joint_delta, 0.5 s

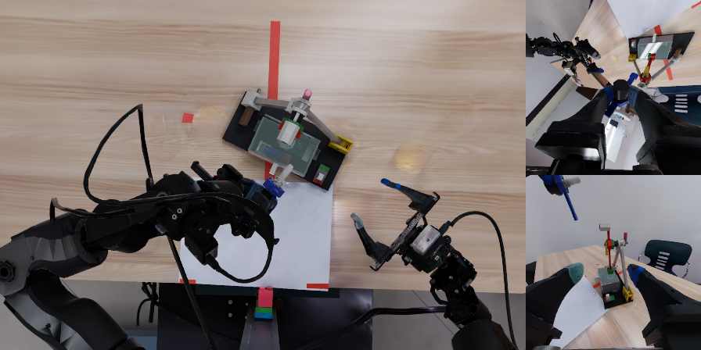R joints -4 51 -35 67 19 29 65, 260 -158 201, 62 77 14, 78 -63 0, 69. L joints -84 -47 70 115 71 -30 -70, 251 16 334, 10 -53 -84, 60 70 -38, 22. Camera 222 20 1209, 7 0 -100, 4 -100 0

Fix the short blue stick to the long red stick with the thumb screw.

R501500498500501500501501 L586483505438464556541478
